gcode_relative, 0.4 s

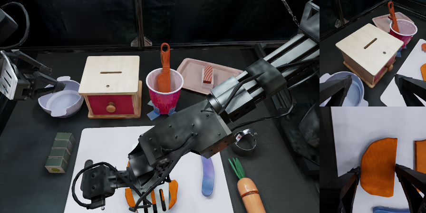R -134 -21 31, 5 9 -99, 99 12 6, 56. L 87 183 177, 49 -66 -57, -78 -62 5, 63. Camera -315 -37 537, 65 -3 -76, -4 -100 0

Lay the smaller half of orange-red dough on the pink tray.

T1 G91 G1 X-0.4 Y0.4 Z0.4 A0.1 B0.2 C0.1 S49.2
